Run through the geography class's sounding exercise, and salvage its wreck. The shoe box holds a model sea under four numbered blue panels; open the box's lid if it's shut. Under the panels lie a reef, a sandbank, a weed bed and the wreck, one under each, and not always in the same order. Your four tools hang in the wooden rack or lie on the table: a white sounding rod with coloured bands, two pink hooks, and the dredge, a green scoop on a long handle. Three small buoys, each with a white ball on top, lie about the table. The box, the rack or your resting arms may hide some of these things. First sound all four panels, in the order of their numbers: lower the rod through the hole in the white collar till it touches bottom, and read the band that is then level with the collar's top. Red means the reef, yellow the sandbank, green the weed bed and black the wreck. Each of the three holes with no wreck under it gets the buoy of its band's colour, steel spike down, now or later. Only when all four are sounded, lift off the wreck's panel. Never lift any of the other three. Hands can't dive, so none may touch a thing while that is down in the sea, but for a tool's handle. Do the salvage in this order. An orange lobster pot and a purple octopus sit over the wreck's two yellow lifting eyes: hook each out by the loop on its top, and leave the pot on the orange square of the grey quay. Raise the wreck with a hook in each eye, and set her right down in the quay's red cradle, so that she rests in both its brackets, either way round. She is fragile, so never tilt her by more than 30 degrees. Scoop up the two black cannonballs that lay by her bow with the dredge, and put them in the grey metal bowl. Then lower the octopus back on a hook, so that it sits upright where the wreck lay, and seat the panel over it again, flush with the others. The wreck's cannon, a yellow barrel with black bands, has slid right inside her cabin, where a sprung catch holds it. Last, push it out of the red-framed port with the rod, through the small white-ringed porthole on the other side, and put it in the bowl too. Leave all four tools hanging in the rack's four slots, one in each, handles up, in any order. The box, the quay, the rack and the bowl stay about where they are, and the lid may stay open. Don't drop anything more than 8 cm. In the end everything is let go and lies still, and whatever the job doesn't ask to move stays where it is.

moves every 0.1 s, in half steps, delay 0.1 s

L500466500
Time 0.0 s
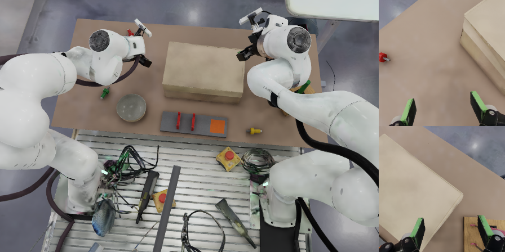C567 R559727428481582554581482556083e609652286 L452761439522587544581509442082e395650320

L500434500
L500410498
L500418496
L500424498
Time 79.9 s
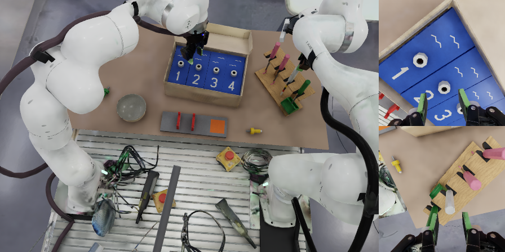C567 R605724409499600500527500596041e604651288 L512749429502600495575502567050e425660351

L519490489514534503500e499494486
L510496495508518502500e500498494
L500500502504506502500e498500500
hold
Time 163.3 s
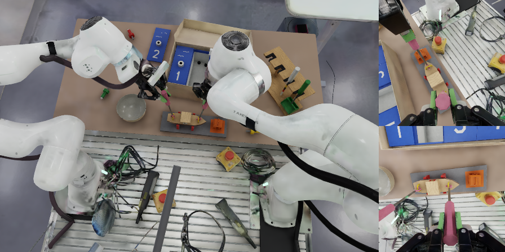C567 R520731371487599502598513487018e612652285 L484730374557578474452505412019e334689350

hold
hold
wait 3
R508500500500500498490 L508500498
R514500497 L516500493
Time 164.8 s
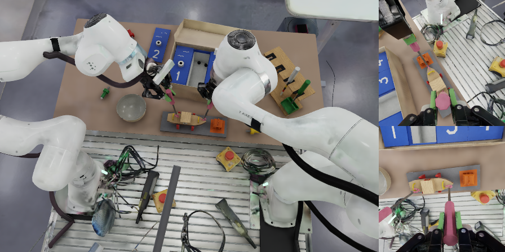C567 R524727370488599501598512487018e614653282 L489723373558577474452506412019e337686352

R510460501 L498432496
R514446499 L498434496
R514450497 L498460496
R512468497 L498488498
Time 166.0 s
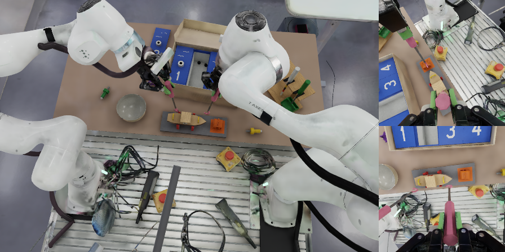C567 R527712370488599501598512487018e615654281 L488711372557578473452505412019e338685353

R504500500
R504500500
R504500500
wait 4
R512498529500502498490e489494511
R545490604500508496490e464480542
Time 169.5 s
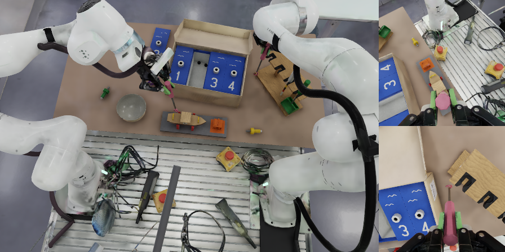C567 R578735429500600500595500470018e601647313 L488711372557578473452505412019e338685353

R498516500
R498512502
R498508500
R500502500
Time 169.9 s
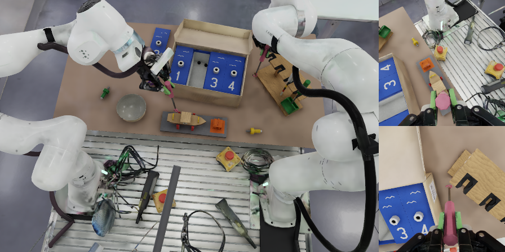C567 R578737429500600500595500470018e601647314 L488711372557578473452505412019e338685353

hold
hold
R512502507498500500490
R525504513
R533504518
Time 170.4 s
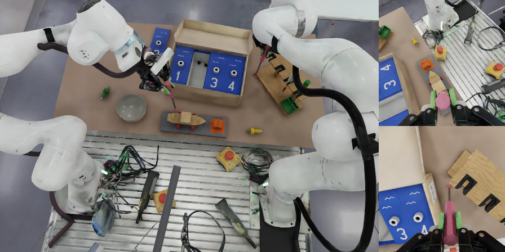C567 R580738430500600500595500470018e601647315 L488711372557578473452505412019e338685353

R529502517
R523500513
R521500511
R521500513
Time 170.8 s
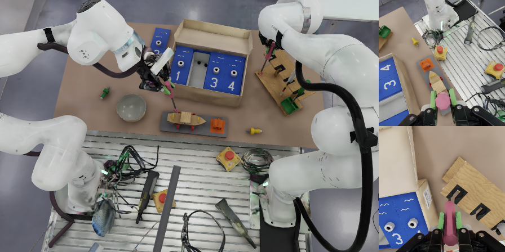C567 R585738433500600500595500470018e601647317 L488711372557578473452505412019e338685353

R521500513
R513502509
R510502507
R510500507
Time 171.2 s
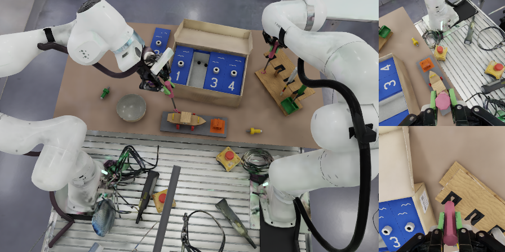C567 R588738435500600500595500470018e602648319 L488711372557578473452505412019e338685353

R515500509
R512502507
R506504504
R502506502
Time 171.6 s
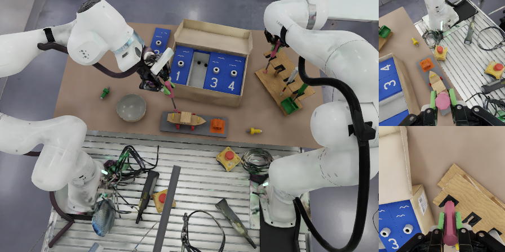C567 R590738436500600500595499470018e602648319 L488711372557578473452505412019e338685353

R502510502
R502512502
R502508502
hold
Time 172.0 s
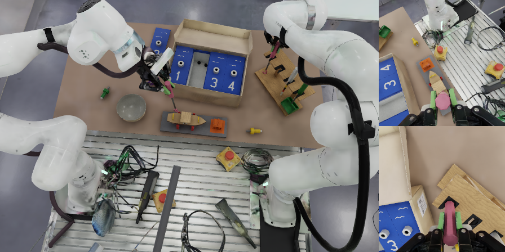C567 R590740436500600499595499470018e601648320 L488711372557578473452505412019e338685353

hold
hold
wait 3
R500500500500500500522
R500500500500500500522
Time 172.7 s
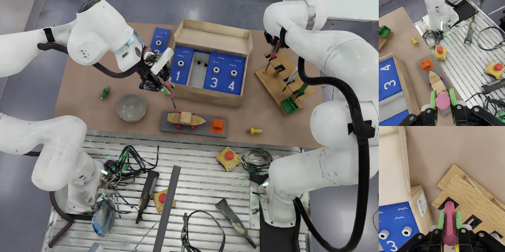C567 R590740436500600500595499470018e602648320 L488711372557578473452505412019e338685353

R500500500500500500522
R500500500500500500513
hold
hold
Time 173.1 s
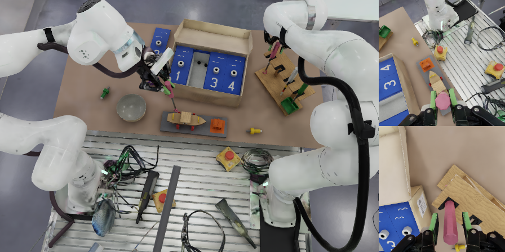C567 R590740436500600500595499470041e602648320 L488711372557578473452505412019e338685353

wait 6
R500478500
R500456500
R500442498
R500444496
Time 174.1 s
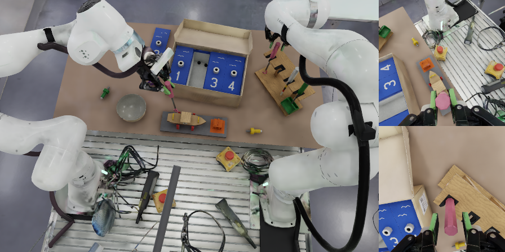C567 R590733436500600500595500470041e602648319 L488711372557578473452505412019e338685353

R498450498
R498448498
R498468498
R500492498
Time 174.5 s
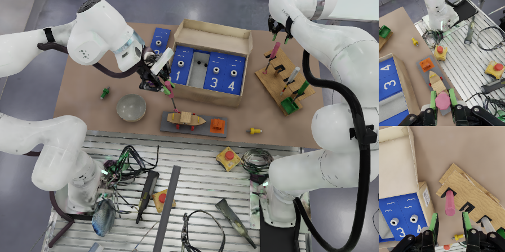C567 R590723436500600500595500470041e602648318 L488711372557578473452505412019e338685353

R500506498
hold
hold
hold
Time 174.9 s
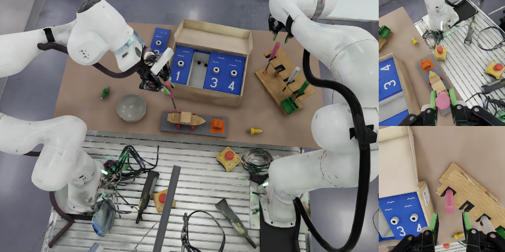C567 R590724436500600500595499470041e602647318 L488711372557578473452505412019e338685353

R511500479492488500500
R522502457484474499500
R531502446478470499500
R527502450478470497500
R525504451478470497500
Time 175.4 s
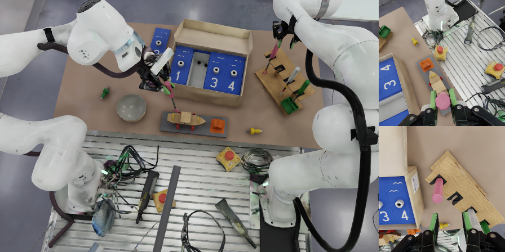C567 R595725427503599486599496490041e602647317 L488711372557578473452505412019e338685353

R528504452480468497500
R529504450480468499500
R529504448480470499500
R527504448480470497500
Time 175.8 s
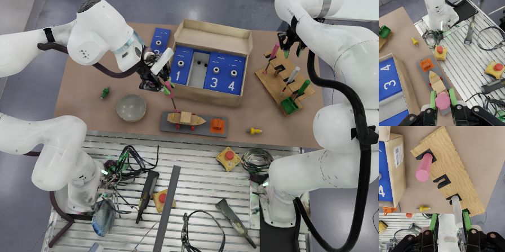C567 R601726416509596473599495514041e603647317 L488711372557578473452505412019e338685353

R527504450480470497500
R524504455480472497500
R522502461484476499500
R516502469488482499500
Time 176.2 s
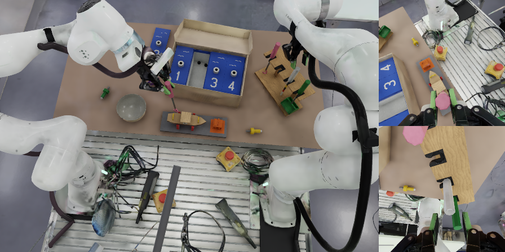C567 R606726407518591463594496535041e603647316 L488711372557578473452505412019e338685353

R509500482494490500500
R507502484494492500500
R509500483494490500500
R509502482494490498500
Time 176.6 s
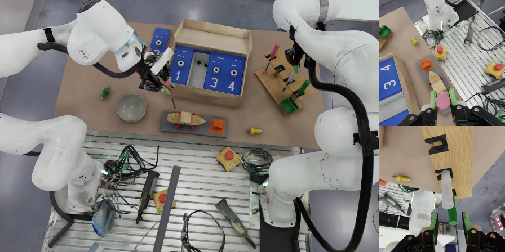C567 R608727404521589460591498542041e603647315 L488711372557578473452505412019e338685353

R507500486494492498500
R507502486494492500500
R507502488494492500500
R507502486494492500500
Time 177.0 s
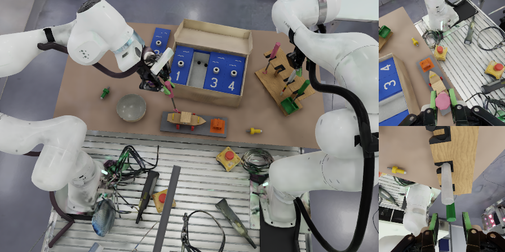C567 R610727401524587457588500548041e603647314 L488711372557578473452505412019e338685353

R503500490496496498500
R502498496
hold
hold
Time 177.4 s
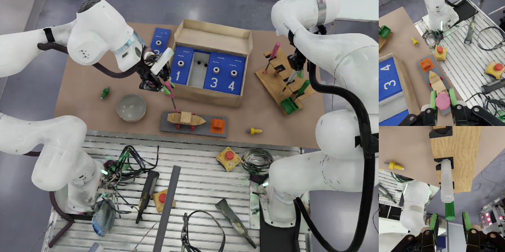C567 R610727400525587457587500549041e604647313 L488711372557578473452505412019e338685353

hold
R503516490
R509534482500498500500
R507532486
R507526488
R507522490
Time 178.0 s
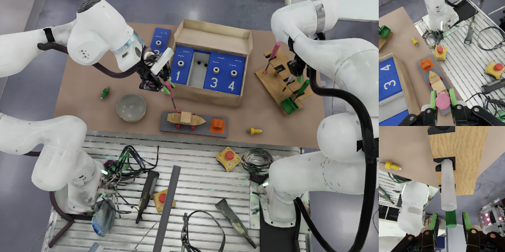C567 R612732397525587457587500550041e604647311 L488711372557578473452505412019e338685353

R509530485
R506520494
R504512496
R504512496
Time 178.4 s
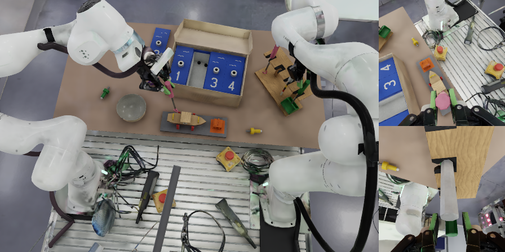C567 R613736395525587457587500550041e605647310 L488711372557578473452505412019e338685353

R506516492
R506514494
R506512494
R506514494
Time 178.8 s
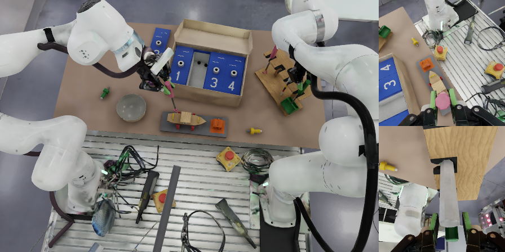C567 R614739394525587457587500550041e605647309 L488711372557578473452505412019e338685353

R504512496
R502506498
hold
hold
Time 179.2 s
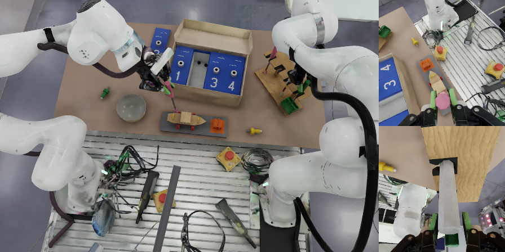C567 R614740393525587457587500550041e605647309 L488711372557578473452505412019e338685353

hold
R500502500500498500460
R500502502500498500460
R500502500500500500463
R500500500500500500473
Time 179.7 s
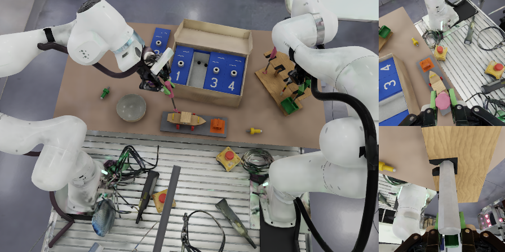C567 R614740393525587457586500550019e605647309 L488711372557578473452505412019e338685353

R500500500500500500481
R500500500500500502482
R500500500500500502482
hold
hold
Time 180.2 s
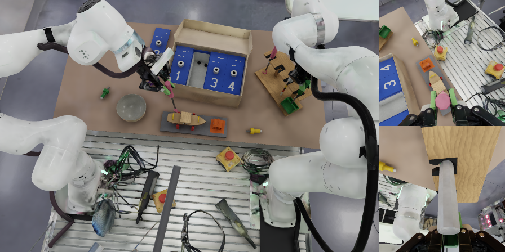C567 R614740393525587457586500550019e605647308 L488711372557578473452505412019e338685353

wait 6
R498488500
R496476498500500498490
R479476489
R463488478
R452498472
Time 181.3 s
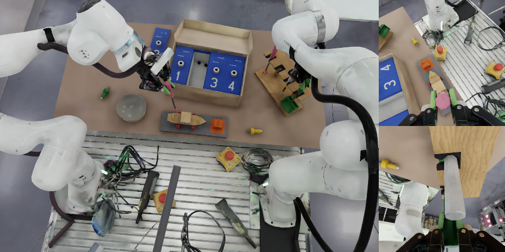C567 R610737391525587457586500550019e605647306 L488711372557578473452505412019e338685353

R456498472
R457494474
R454494472
R465462478
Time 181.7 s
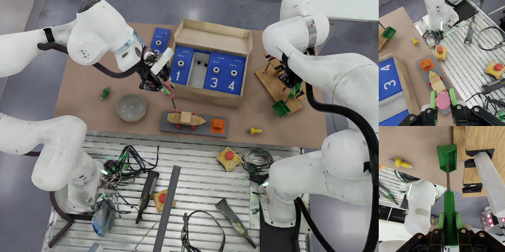C567 R600736385525587457586500551019e605648302 L488711372557578473452505412019e338685353

R477430485
R492398494
R496394498
R500396500
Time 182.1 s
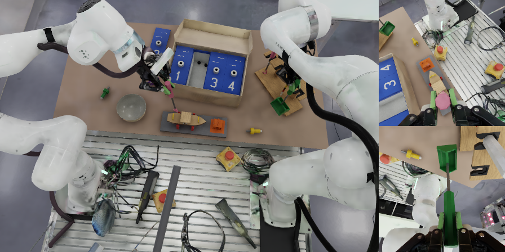C567 R598719384525587458586500550019e606648299 L488711372557578473452505412019e338685353

R500394500
R500394500
R500394502
R500394502
